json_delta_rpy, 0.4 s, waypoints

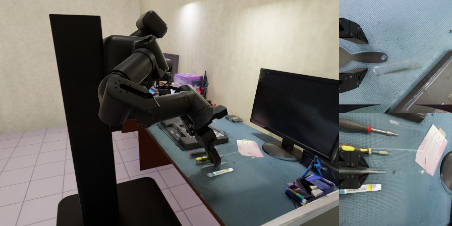R 227 -363 20, 42 0 -91, 0 -100 0, 11. L 267 327 15, 1 -1 -100, -75 -66 0, 58. Camera -247 -1026 500, 36 88 -32, 93 -38 0

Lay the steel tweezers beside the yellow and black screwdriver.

{"right": {"position": {"x": -0.1, "y": 0.1, "z": -0.1}, "grip": 0.22}, "left": {"position": {"x": -3.3, "y": 0.3, "z": -4.0}, "rotation": {"roll": 0.0, "pitch": 0.2, "yaw": 0.0}, "grip": 0.08}}
